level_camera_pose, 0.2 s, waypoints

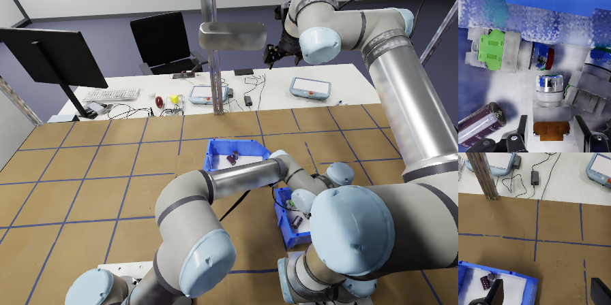R 172 369 714, -3 87 50, 99 -5 15, 87. L 321 854 393, 0 100 5, 95 -1 32, 48. Camera 915, -3 75 66, 100 3 0
R543592429497587550599495515087 L580714348500600505595499532048

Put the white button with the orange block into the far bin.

R543592429497587550599495514088 L580714348500600505595498532049
